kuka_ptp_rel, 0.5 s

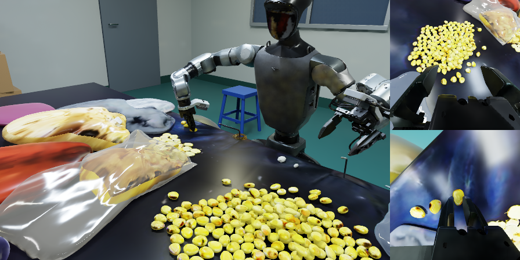R joints -38 -74 40 25 -22 -65 64, 170 -279 13, -22 14 -97, 56 83 -1, 14. L joints -4 48 54 -42 1 86 -83, 217 286 163, 75 -30 -59, -33 -94 5, 82. Camera 847 510 438, -61 -69 -38, -75 66 0

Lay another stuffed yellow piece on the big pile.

R: PTP_REL {A1 -1.79, A2 -10.87, A3 -5.27, A4 -27.74, A5 6.20, A6 9.57, A7 2.98}
R: GRIP(12.4)
